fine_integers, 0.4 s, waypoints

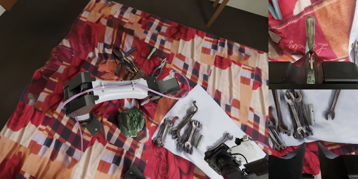R 323 -305 157, 46 5 -89, 8 -100 -1, 28. L 352 52 84, 38 -1 -93, -5 -100 -1, 10. Camera 155 4 756, 21 22 -95, 73 -68 0
32276,-30475,15707,-30245,-1216,-7317,2816,35236,5216,8380,30778,-862,6070,977

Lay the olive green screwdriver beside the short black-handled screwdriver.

32277,-30460,15707,-30231,-1208,-7319,2846,35963,2507,2843,30456,-2152,6517,0
